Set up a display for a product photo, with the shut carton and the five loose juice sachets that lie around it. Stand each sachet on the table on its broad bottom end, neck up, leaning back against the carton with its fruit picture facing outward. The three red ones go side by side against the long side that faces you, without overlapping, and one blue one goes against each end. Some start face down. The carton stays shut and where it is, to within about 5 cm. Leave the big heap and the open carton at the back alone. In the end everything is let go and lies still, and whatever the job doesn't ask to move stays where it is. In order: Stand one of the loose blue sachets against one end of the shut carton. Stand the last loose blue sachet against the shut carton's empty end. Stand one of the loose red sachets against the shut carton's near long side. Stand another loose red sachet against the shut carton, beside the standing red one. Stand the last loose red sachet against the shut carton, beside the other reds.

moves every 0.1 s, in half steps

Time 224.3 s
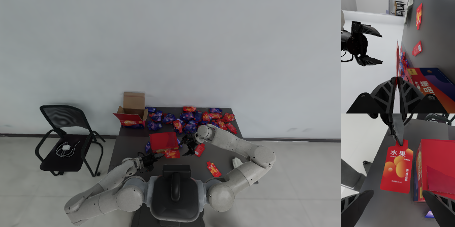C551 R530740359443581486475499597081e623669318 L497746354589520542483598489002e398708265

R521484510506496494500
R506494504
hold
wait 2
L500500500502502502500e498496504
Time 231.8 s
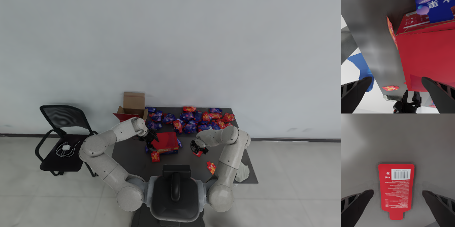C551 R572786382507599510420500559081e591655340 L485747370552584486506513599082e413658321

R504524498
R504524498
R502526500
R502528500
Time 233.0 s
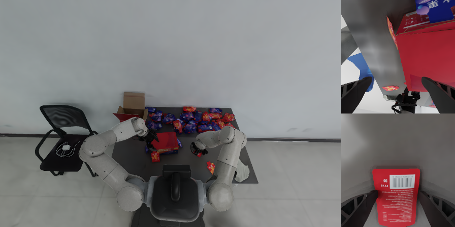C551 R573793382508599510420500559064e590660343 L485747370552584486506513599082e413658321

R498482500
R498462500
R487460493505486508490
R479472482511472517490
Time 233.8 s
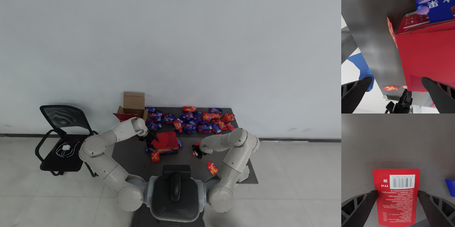C551 R566783377485596522407479529064e599651333 L485747370552584486506513599082e413658321

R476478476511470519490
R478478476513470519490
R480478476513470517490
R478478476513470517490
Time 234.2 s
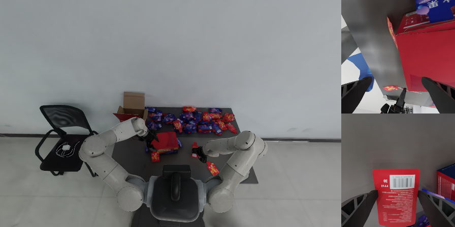C551 R560778372466591525407464503064e604649327 L485747370552584486506513599082e413658321

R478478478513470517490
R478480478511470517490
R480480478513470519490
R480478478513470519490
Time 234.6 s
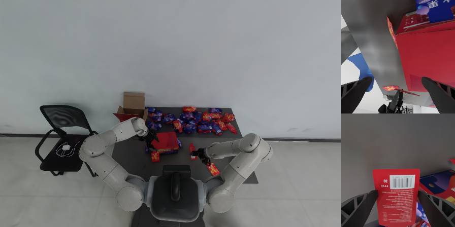C551 R555773367448582523415453477064e608650324 L485747370552584486506513599082e413658321

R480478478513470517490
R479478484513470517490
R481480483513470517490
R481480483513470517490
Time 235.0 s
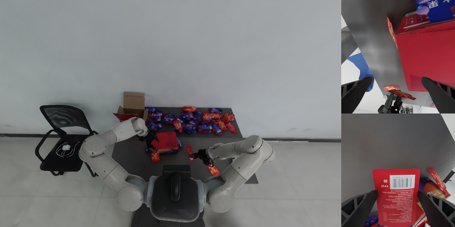C551 R550768362433573516430446453064e611651322 L485747370552584486506513599082e413658321

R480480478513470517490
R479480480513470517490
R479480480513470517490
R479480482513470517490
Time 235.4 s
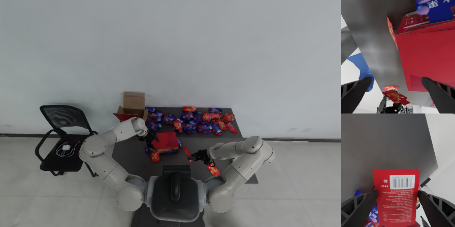C551 R545763357422562506451444434064e612654323 L485747370552584486506513599082e413658321

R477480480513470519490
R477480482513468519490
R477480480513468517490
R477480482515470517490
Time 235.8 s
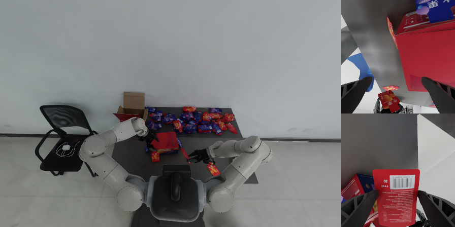C551 R541759353415552493473446421064e613657325 L485747370552584486506513599082e413658321

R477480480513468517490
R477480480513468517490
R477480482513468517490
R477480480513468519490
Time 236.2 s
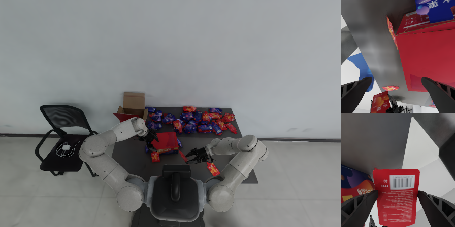C551 R536754348412541474504453412064e611661329 L485747370552584486506513599082e413658321

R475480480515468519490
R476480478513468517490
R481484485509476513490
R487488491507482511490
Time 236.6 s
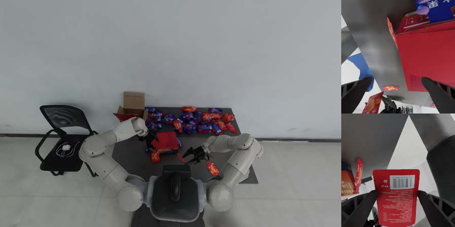C551 R531750344415534460527462411064e609664333 L485747370552584486506513599082e413658321

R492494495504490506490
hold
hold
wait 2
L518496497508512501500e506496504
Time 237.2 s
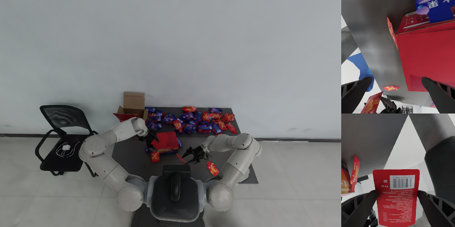C551 R531750343415533458530464412064e608665333 L485747370552585486507512599082e414658321

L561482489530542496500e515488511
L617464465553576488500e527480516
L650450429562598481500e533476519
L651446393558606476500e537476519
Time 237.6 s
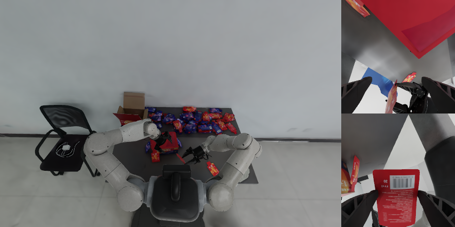C551 R531750343415533458530464412064e608665334 L506740363553584490552477582082e418655324

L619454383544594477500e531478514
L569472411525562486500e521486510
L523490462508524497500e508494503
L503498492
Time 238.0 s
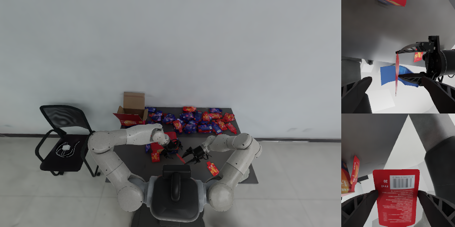C551 R531750343415533458530464412064e608665334 L522734346555581482579456543082e423652326

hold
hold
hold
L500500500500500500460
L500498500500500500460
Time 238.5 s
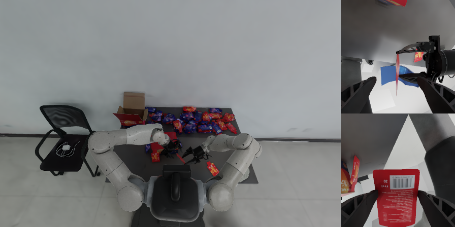C551 R531750343415533458530464412064e608665334 L522734346555582482579456543068e423652326

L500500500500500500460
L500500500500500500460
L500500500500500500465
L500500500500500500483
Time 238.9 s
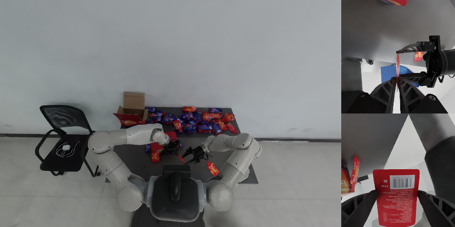C551 R531750343415533458530464412064e608665334 L522734346555582482579456543002e423652326

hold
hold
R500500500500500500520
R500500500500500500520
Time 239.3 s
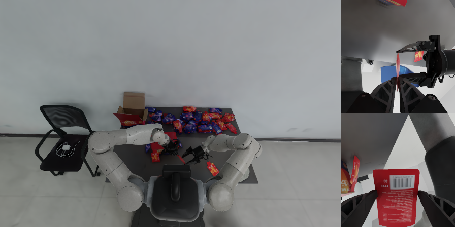C551 R531750343415533458530464412066e608665334 L522734346555582482579456543002e423652326

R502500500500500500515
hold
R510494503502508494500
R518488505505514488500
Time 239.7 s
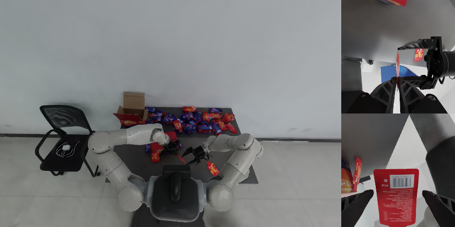C551 R532749344415535461526464410081e609662331 L522734346555582482579456543002e423652326

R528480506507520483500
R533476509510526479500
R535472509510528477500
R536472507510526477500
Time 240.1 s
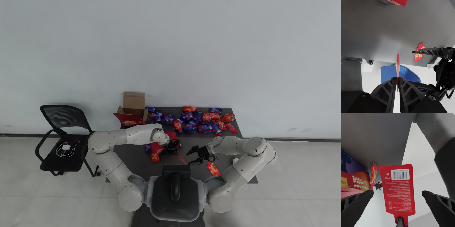C551 R539745346416551480503467406081e612649318 L522734346555582482579456543002e423652326

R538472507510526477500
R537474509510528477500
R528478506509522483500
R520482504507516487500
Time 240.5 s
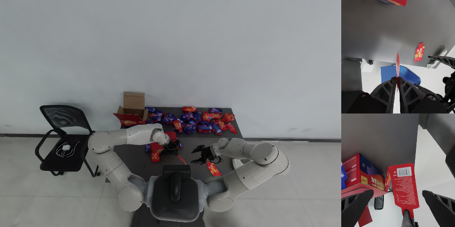C551 R545740348423564498482475405081e611638305 L522734346555582482579456543002e423652326

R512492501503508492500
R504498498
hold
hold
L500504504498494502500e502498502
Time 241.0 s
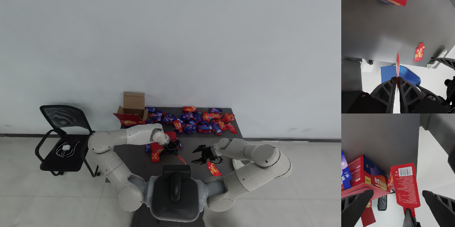C551 R546740348424565500480476405081e610636303 L522734346555582482579456543002e423652326

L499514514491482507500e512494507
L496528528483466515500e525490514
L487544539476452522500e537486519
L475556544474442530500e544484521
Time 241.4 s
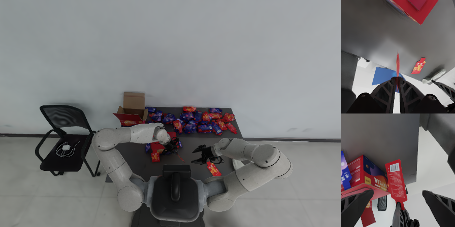C551 R546740348424565500480476405081e610636303 L521741352549586485566475570002e429649329

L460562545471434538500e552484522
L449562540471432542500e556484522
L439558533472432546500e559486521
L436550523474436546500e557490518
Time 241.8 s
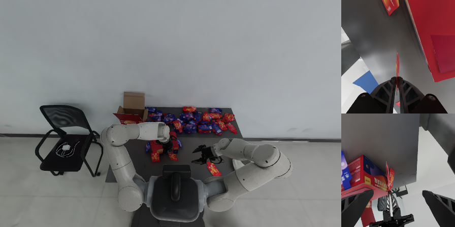C551 R546740348424565500480476405081e610636303 L511752359529594485530505595002e440646333

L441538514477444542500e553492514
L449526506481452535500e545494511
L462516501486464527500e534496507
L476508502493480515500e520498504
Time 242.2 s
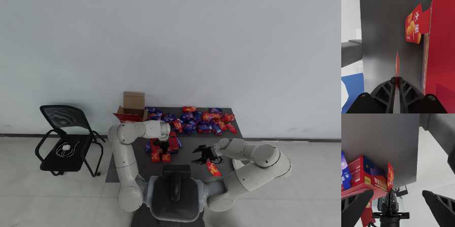C551 R546740348424565500480476405081e610636303 L501759360510597478490523597002e449645336

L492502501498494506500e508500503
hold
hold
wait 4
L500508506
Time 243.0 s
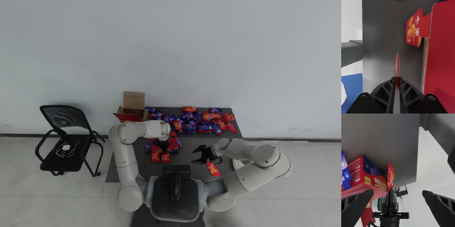C551 R546740348424565500480476405081e610636303 L500759361508597478488523597002e450645336

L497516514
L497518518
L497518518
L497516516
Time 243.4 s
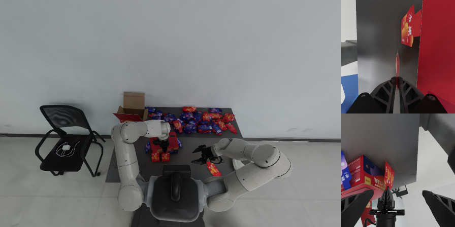C551 R546740348424565500480476405081e610636303 L500762364508597478488523597002e451648338

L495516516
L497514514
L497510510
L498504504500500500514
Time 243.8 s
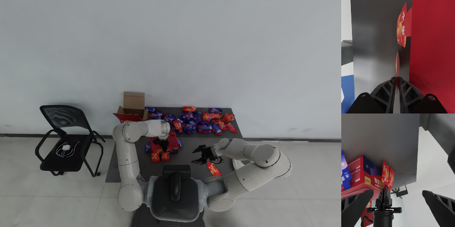C551 R546740348424565500480476405081e610636303 L499765366508597478488523597003e452650340

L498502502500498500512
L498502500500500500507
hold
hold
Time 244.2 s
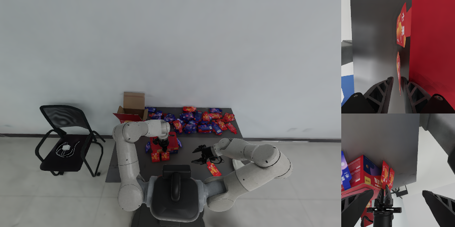C551 R546740348424565500480476405081e610636303 L499765366508597478488523596012e452650340

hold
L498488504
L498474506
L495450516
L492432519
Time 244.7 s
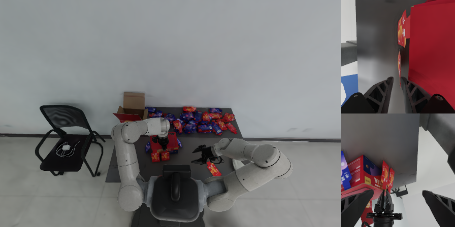C551 R546740348424565500480476405081e610636303 L499760367508597477488524596012e452647338

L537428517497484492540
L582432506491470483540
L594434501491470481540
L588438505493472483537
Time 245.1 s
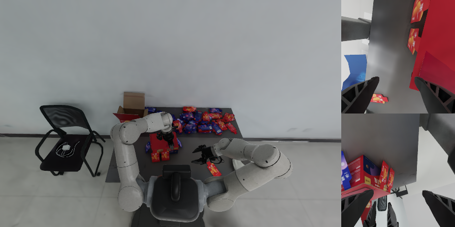C551 R546740348424565500480476405081e610636303 L514744368523594474473532591067e452644336

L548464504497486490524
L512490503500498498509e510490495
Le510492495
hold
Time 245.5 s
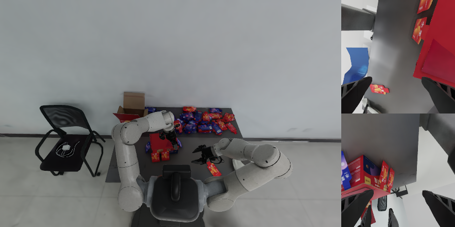C551 R546740348424565500480476405081e609636303 L517741369526593474470533589082e454643335

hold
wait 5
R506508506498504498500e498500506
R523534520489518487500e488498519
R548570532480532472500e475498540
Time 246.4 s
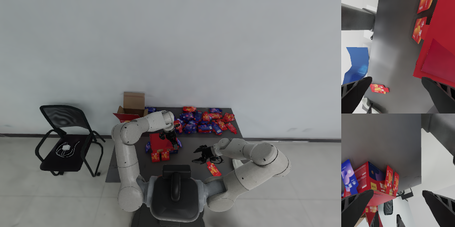C551 R550745351429571503468472409081e607636306 L517741369527593474470534589082e454643335

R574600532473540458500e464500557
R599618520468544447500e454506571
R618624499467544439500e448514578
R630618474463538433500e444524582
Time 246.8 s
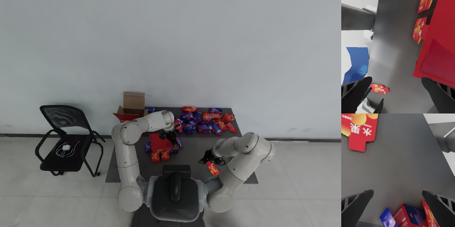C551 R569766354460592504434474430081e599637318 L517741369527593474470534589082e454643335

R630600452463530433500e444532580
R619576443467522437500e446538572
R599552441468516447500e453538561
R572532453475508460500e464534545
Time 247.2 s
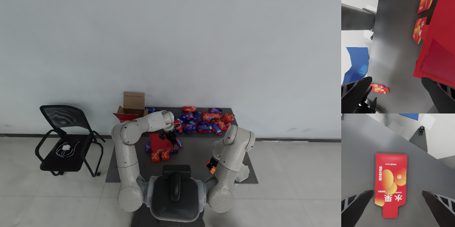C551 R597783342508598480414496449081e588644333 L517741369527593474470534589082e454643335

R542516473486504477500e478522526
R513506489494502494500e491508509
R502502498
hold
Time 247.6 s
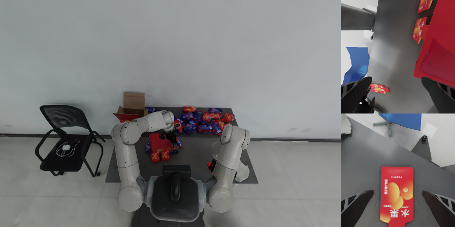C551 R600785340514596476413500450081e586646336 L517741369527593474470534589082e454643335

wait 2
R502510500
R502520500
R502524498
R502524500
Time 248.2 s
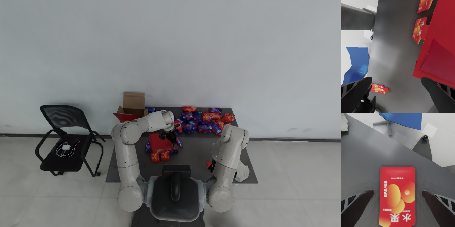C551 R601788339514596476413500450081e586648338 L517741369527593474470534589082e454643335

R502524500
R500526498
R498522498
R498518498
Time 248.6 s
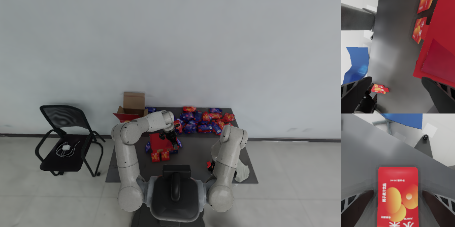C551 R601793339514596476413500450081e587653340 L517741369527593474470534589082e454643335

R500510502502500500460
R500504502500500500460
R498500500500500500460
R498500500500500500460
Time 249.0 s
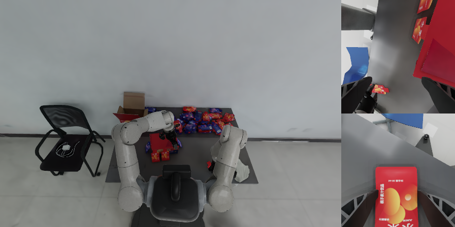C551 R601793339514596476413500450064e587653340 L517741369527593474470534589082e454643335

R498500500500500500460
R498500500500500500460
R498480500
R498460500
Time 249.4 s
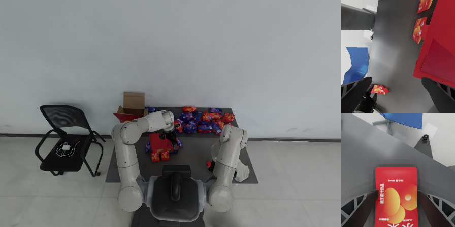C551 R601791339514596476413500450064e587651339 L517741369527593474470534589082e454643335

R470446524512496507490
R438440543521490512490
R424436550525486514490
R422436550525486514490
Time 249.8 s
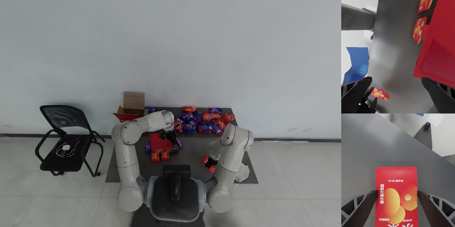C551 R589779347507599490417500444064e584639330 L517741369527593474470534589082e454643335

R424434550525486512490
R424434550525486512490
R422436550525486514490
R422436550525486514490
